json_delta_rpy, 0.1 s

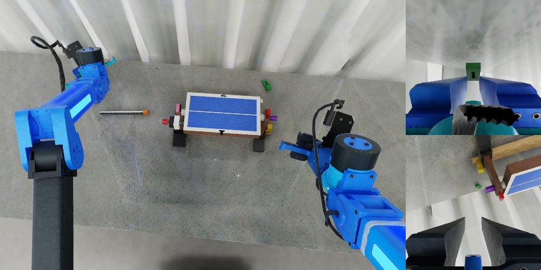R 372 -231 188, 78 6 -63, 15 95 27, 24. L 663 404 33, 65 53 -54, -63 78 0, 16. Camera 138 -2 750, 38 2 -92, 4 -100 0

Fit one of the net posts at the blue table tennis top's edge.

{"right": {"position": {"x": 3.2, "y": 18.8, "z": 1.7}, "rotation": {"roll": -2.6, "pitch": -1.5, "yaw": 5.9}, "grip": 0.30}, "left": {"position": {"x": -9.6, "y": -16.2, "z": 10.5}, "rotation": {"roll": -3.3, "pitch": 1.9, "yaw": -0.2}, "grip": 0.00}}
